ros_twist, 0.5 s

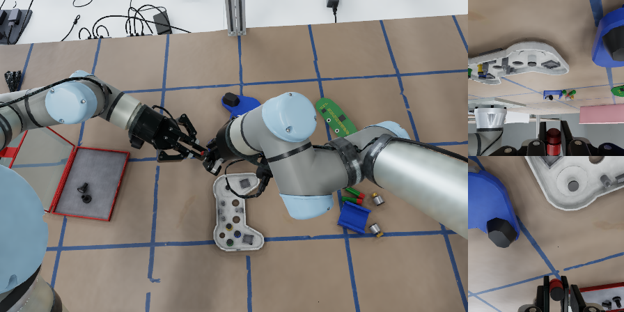R 492 74 150, 23 51 -83, -91 42 1, 28. L 503 98 124, -38 -82 -43, 91 -42 0, 16. Camera 171 -12 823, 42 4 -91, -3 -100 -6

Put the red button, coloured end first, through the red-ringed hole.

right_twist: {linear: {x: 0.001, y: 0.005, z: -0.007}, angular: {x: 0.00, y: 0.00, z: 0.00}}
right_gripper: {position: 0.027}
left_twist: {linear: {x: 0.000, y: 0.000, z: 0.000}, angular: {x: 0.00, y: 0.00, z: 0.00}}
left_gripper: {position: 0.000}
